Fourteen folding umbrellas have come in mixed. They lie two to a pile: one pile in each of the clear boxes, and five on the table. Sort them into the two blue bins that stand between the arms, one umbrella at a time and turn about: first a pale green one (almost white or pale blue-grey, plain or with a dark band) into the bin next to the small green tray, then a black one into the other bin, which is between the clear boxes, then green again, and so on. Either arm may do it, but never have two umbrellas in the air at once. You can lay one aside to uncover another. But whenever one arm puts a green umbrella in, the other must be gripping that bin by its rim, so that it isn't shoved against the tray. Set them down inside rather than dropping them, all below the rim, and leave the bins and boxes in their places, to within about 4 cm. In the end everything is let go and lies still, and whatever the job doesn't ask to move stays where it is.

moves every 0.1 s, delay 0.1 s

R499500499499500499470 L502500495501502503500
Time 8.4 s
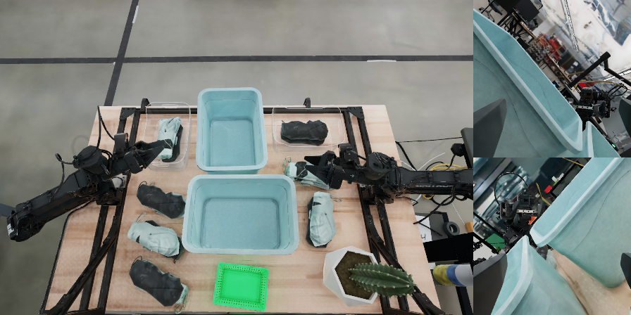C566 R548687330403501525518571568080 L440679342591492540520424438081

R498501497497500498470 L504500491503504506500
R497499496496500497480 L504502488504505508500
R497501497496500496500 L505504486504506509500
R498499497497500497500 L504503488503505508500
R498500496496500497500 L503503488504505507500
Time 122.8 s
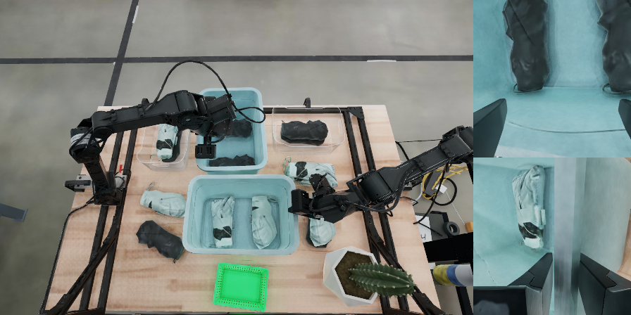C566 R534692294431572503572569499016 L477687356514593533496534406080

L492490489499502499500
L492490489
L493491489498501499500
L493492489
L492494490498502499500
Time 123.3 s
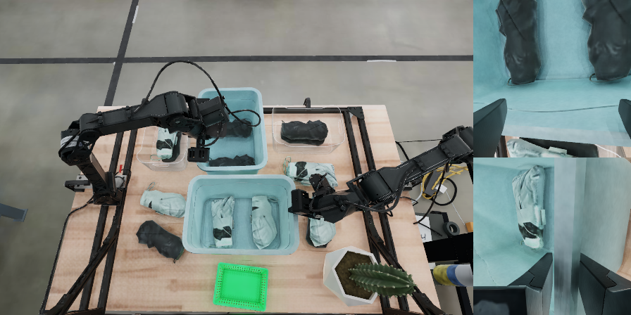C566 R534692294431572503572569499016 L473683351516594531494532405080

L490496488
L490497489499502500500
L490497488
L490498489498501500500
L490496488498502499500
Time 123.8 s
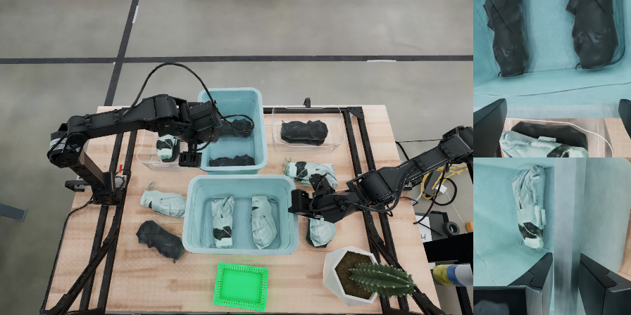C566 R534692294431572503572569499016 L468682346516594529491531405080

L490497489
L491497489499502500500
L490501490
L490503490499501500500
L489504490498501500500
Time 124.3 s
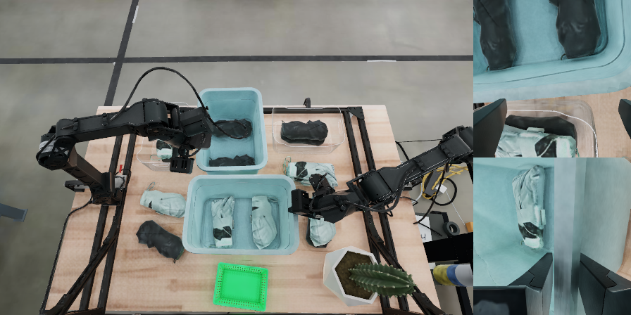C566 R534692294431572503572569499016 L463682341516595526489528405080

L491503489498502500500
L491504490
L490504490499502500500
L490504489
L491504490499501500500
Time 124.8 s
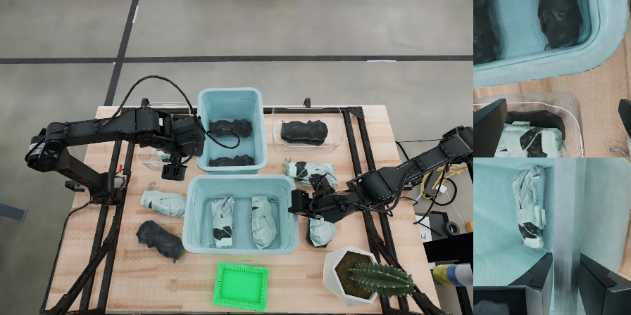C566 R534692294431572503572569499016 L458684336516596524486526405080

L491505490498501500500
L491505491498502500500
L491506491
L491507491499501500500
L491507490499502500500
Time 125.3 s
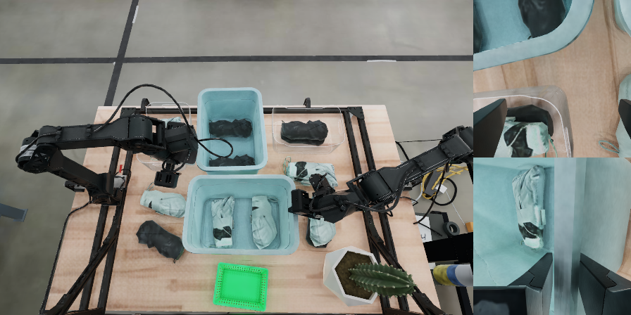C566 R534692294431572503572569499016 L453688331516596521483524404080

L491506491
L491506491499502500500
L491506491
L491507491498501501500
L491507491
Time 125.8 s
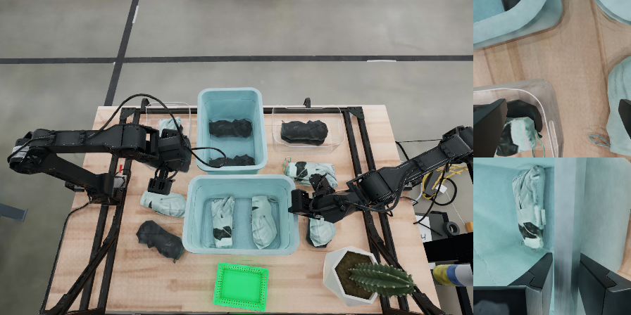C566 R534692294431572503572569499016 L449691327515597520480523405080

L491507491498501500500
L491507491499502500500
L491507491
L491507492499502500500
L491508491
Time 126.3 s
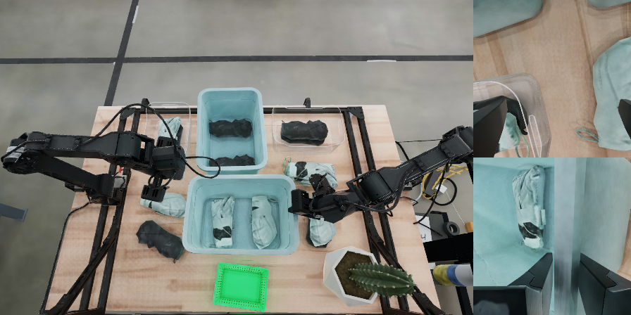C566 R534692294431572503572569499016 L444695323515597518478521405080

L491507491498501500500
L492506492
L491507492498501500500
L491507492499502500500
L490508491498502500500
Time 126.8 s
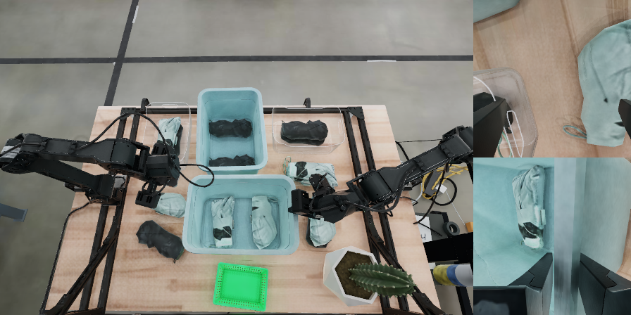C566 R534692294431572503572569499016 L439699319514598515475519405080

L490508492498502500500
L491508492
L492507492499501501500
L494505494
L494505495499501500500
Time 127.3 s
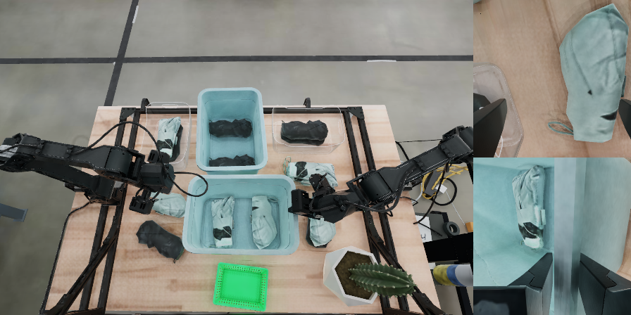C566 R534692294431572503572569499016 L435703316513598513472517405080

L493505495
L493506495499501500500
L495504495
L496504495499501500500
L496503496
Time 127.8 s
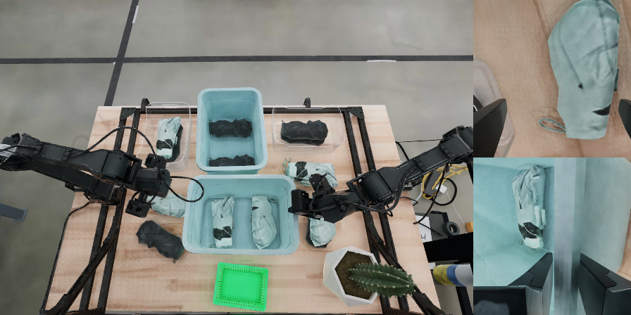C566 R534692294431572503572569499016 L432706314513598512471516406080

L496503496
L497502496499501499500
L497502497
L497503497
L498501498
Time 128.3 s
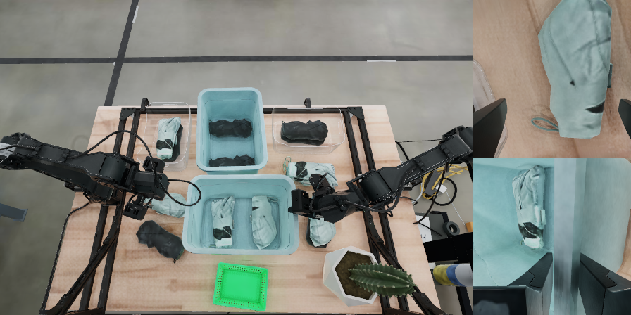C566 R534692294431572503572569499016 L430708312513598511469515406080

L499501498499501500500
L498502498
L497502497
L496503498
L497502498
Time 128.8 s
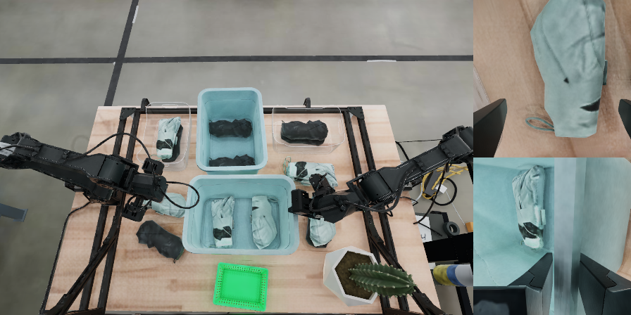C566 R534692294431572503572569499016 L429709311513599510468514406080

L497502497499501500500
L497502497
L498502497
hold
hold
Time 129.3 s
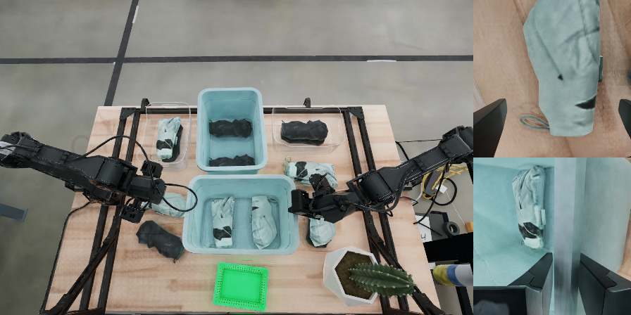C566 R534692294431572503572569499016 L427710310513599510468514406080

hold
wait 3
L501505500
L502511500499500500500
L503515500
L503515499499501499500
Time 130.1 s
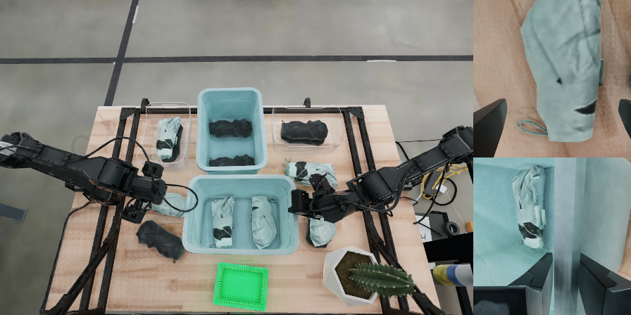C566 R534692294431572503572569499016 L428713310513599509469512406080

L503515499
L502512500
L502512500
L502513501
L501515501
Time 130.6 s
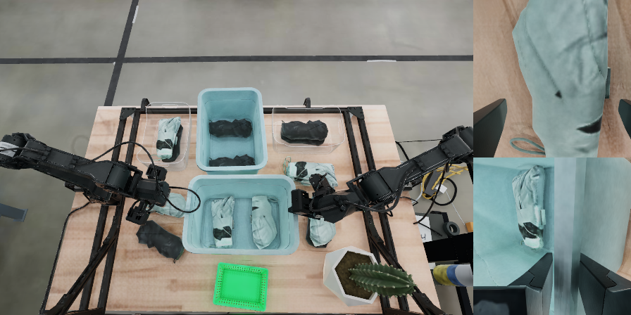C566 R534692294431572503572569499016 L429720310515599508468513406080

L501516500
L502514500
L502514501
L501515501
L500509500500501500460
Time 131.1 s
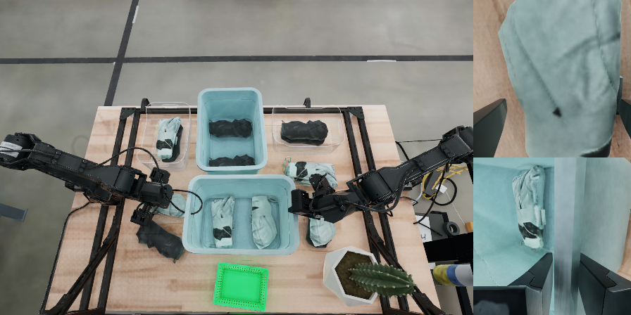C566 R534692294431572503572569499016 L430727310514599508468512406080

L500503500500501500460
L500500500500501500460
L500500500500501501460
L499495500500500501460
L499489500500500500460
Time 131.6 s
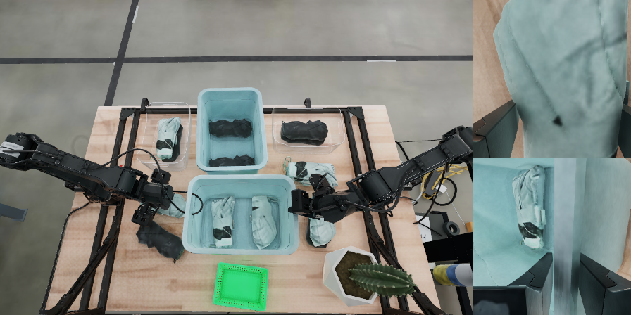C566 R534692294431572503572569499016 L430728310514599508467512406061

L499485500
L500484499
L500484499
L500485499
L500485499
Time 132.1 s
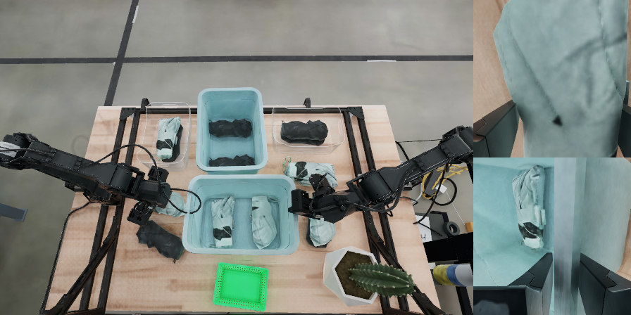C566 R534692294431572503572569499016 L429720310514599508467512406061

L500489499
L499489499500502500490
L500487499500503500490
L501485498500504500490
L500485498500504499490
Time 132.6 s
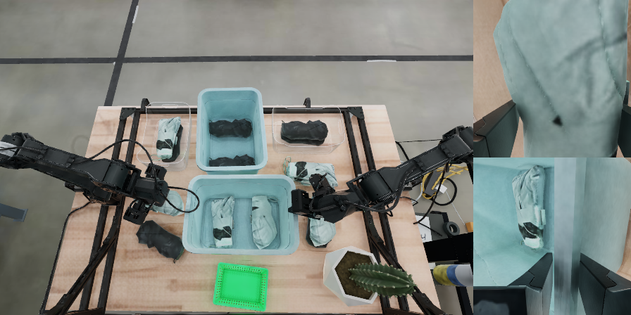C566 R534692294431572503572569499016 L429714310514599508464512407061

L500484498499503500490
L500485498499503500490
L501484498500504499490
L500489498500503500490
L501489498500503500490
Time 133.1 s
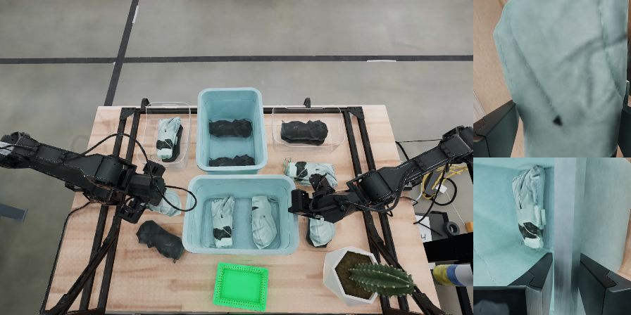C566 R534692294431572503572569499016 L429707308515599506459511410061

L501487498499504500490
L501485497499505499490
L501484497499505499490
L502484497500505499490
L501484498500505500490
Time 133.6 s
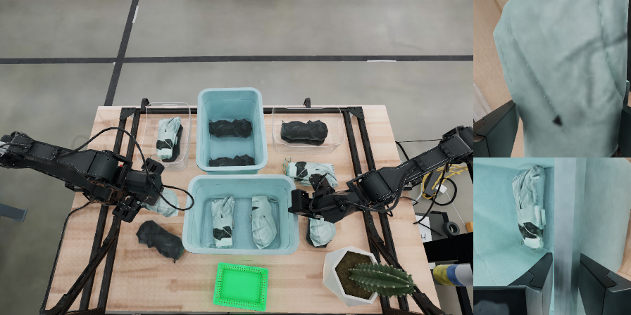C566 R534692294431572503572569499016 L429700307516599504453511412061

L502489498500504500490
L502488498500504500490
L503487497500505500490
L503485497499506499490
L502485497499506499490
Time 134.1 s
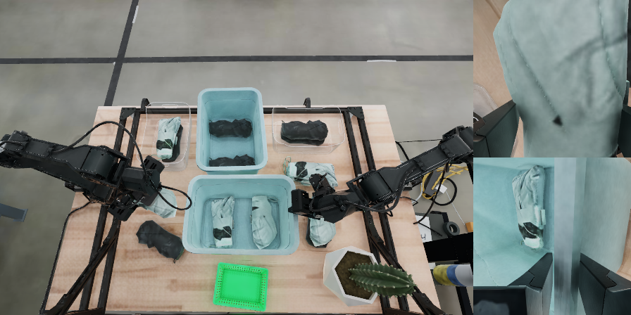C566 R534692294431572503572569499016 L430694306516599502446510416061

L501491499500503500490
L501497500
hold
hold
hold
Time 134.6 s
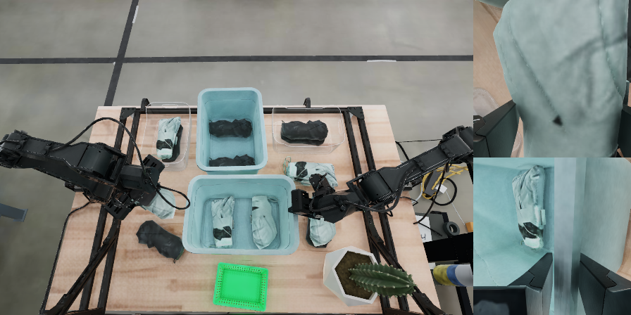C566 R534692294431572503572569499016 L430692306516599501444510418061

L502494498500503499490
L505489497500505499490
L506486496499506499490
L505488497500505499490
L506489497500505500490
L509489497500506500490
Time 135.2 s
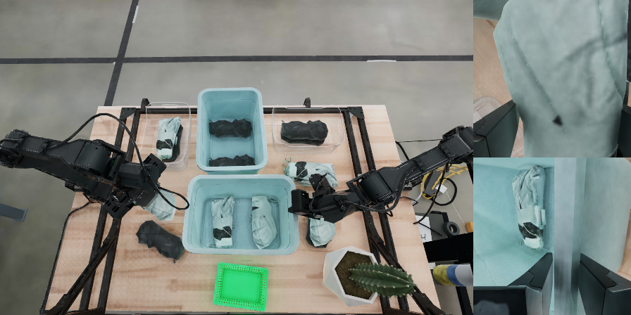C566 R534692294431572503572569499016 L433686304517599500437510423061

L510489497499506500490
L510490497499506500490
L510490497500506500490
L509489497500506500490
L511491496500505499490
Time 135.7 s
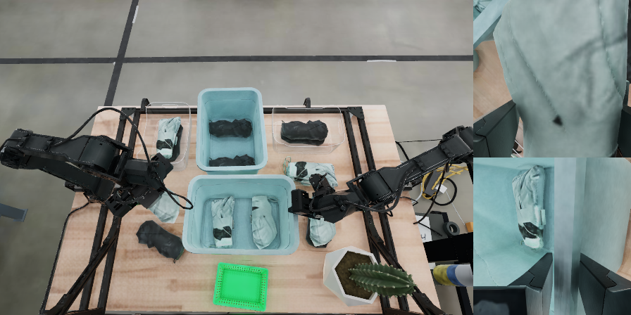C566 R534692294431572503572569499016 L438681303516599497430510430061

L513494497499505499490
L515495497500505500490
L514495497500505500490
L514494497500505500490
L514495497500505500490
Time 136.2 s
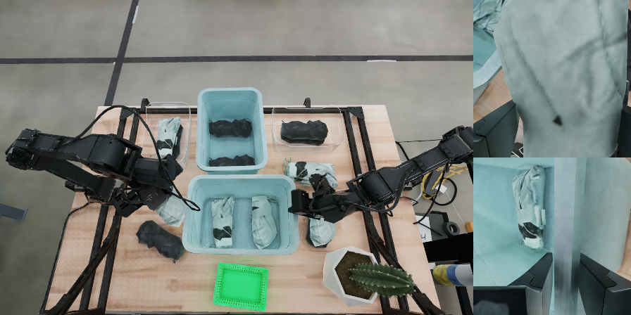C566 R534692294431572503572569499016 L445678302516599496424510436061

L514495497500505500490
L512496497500505500490
L513497497500505500490
L515498497500505500490
L515499497499505500490
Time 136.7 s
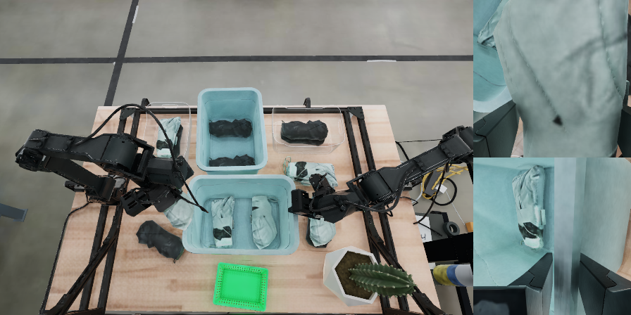C566 R534692294431572503572569499016 L451677300515599495419509443061

L515499497500505500490
L515499497500505500490
L515499498500505500490
L515499498500505500490
L513499498500504500490
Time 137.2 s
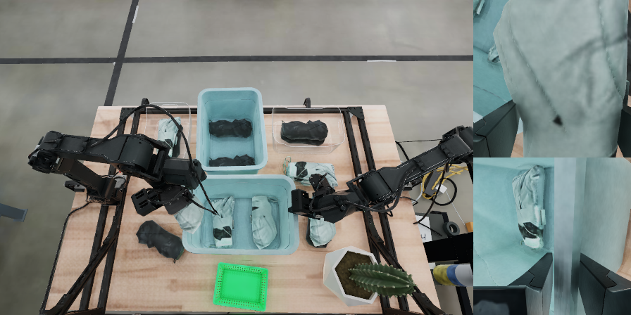C566 R534692294431572503572569499016 L459677299514599493414508450061

L514501498500504500490
L514502498500504500490
L514503497499505500490
L515503498499505500490
L515503498500505500490
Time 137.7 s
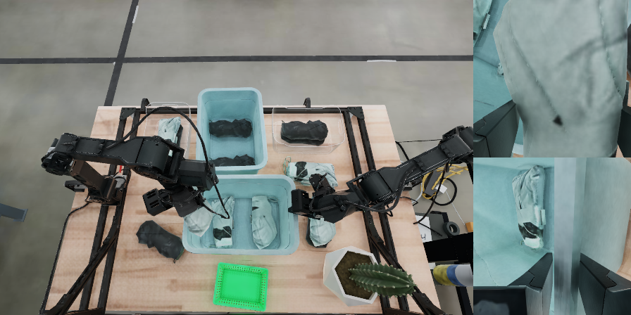C566 R534692294431572503572569499016 L466678298512599491410507456061

L515503498500505501490
L514503498500505501490
L513503498500504500490
L512506498500504500490
L512508498500504501490
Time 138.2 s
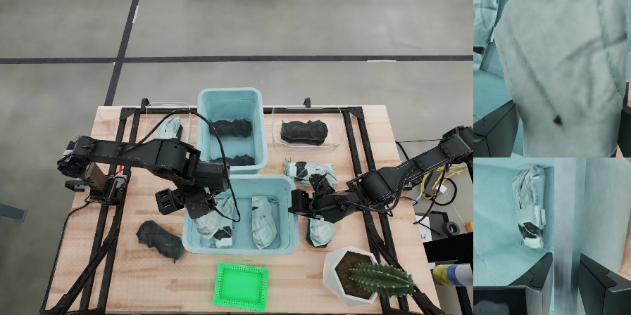C566 R534692294431572503572569499016 L472680297511599491407506463061

L512508499500504501490
L512508499500504500490
L512508499500504500490
L512508499500505500490
L512508499499505501490
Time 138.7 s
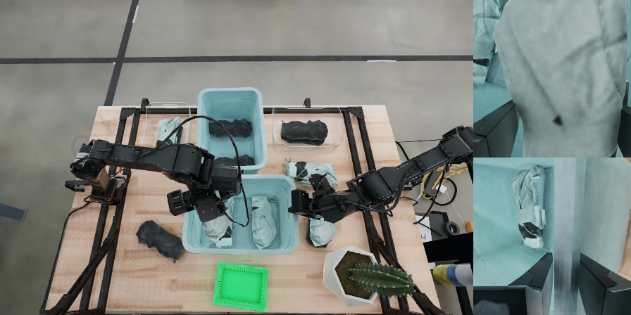C566 R534692294431572503572569499016 L478685296508599490405505470061

L512507498499504500490
L510509499500504500490
L509510500500504500490
L510511500500504501490
L510511500500503501490
